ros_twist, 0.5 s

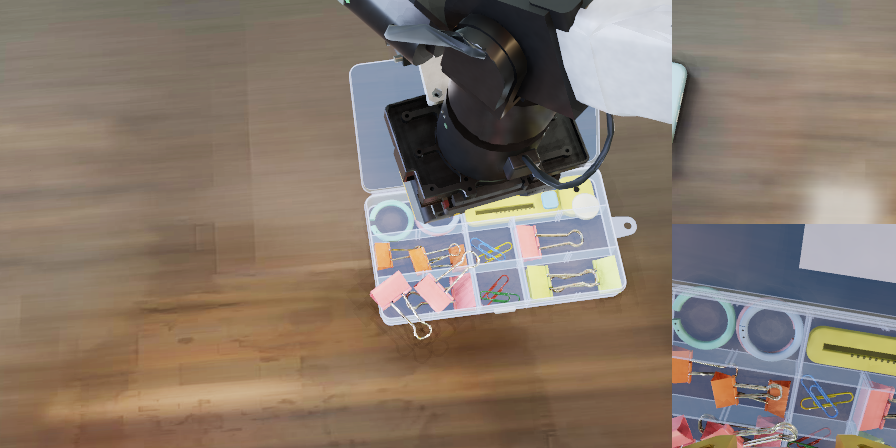R 279 -59 84, 9 6 -99, 22 -97 -4, 28. L 270 354 321, 48 -1 -88, -1 -100 1, 94. Camera 12 17 707, 37 1 -93, -7 -100 -4

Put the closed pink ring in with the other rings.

right_twist: {linear: {x: 0.014, y: 0.035, z: -0.031}, angular: {x: -0.05, y: -0.02, z: -0.12}}
right_gripper: {position: 0.026}
left_twist: {linear: {x: 0.000, y: 0.000, z: 0.000}, angular: {x: 0.00, y: 0.00, z: 0.00}}
left_gripper: {position: 0.094}
